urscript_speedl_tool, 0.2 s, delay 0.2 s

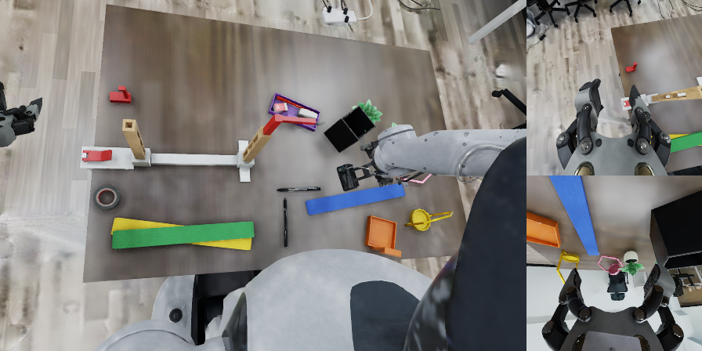R 536 741 252, 38 91 16, -30 -4 95, 117. L -300 605 275, 10 56 82, 99 0 -12, 47. Camera 875, 25 94 25, 97 -26 0

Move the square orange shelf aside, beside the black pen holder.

speedl(in_tool([-0.030, -0.130, 0.044, 0.16, 0.08, 0.38]), a=5) # right
rq_move(121) # right
speedl(in_tool([0.000, 0.000, 0.000, 0.00, 0.00, 0.00]), a=5) # left
rq_move(156) # left
